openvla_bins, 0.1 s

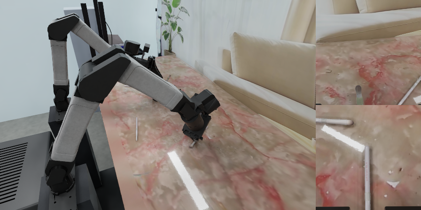R 149 138 716, 38 38 85, 79 35 -51, 5. L 14 -135 929, 96 26 13, 0 46 -89, 31. Camera 530, 0 -83 -56

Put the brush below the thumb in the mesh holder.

127 119 124 131 128 132 0 117 124 128 127 123 143 106
